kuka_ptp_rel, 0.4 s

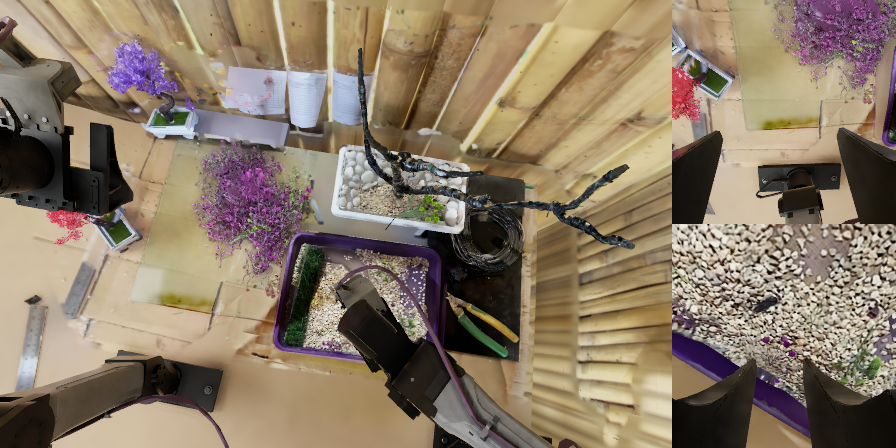R joints 59 85 46 -30 6 14, 148 -71 39, 26 26 -93, 70 -71 0, 35. L joints 11 84 111 -88 6 9, 271 351 320, 50 -1 -87, 0 -100 1, 87. Camera 150 1 763, 28 6 -96, 18 -98 -1

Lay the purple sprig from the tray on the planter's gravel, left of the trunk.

R: PTP_REL {A1 -0.04, A2 1.06, A3 -1.15, A4 2.18, A5 -0.01, A6 -0.04}
R: GRIP(34.7)
